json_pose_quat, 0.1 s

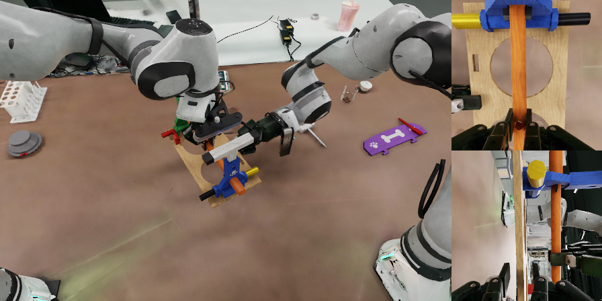R 347 -69 165, -46 89 -2, 1 3 100, 31. L 322 4 224, 0 0 -100, -41 91 0, 17. Camera -202 3 857, 62 -6 -79, -10 -99 0
{"right": {"position": [0.347, -0.069, 0.165], "rotation": [0.173, 0.164, -0.696, -0.677], "gripper": 0.031}, "left": {"position": [0.322, 0.004, 0.224], "rotation": [0.002, -0.212, 0.977, 0.000], "gripper": 0.017}}

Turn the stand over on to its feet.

{"right": {"position": [0.352, -0.058, 0.167], "rotation": [0.160, 0.149, -0.696, -0.684]}, "left": {"gripper": 0.000}}
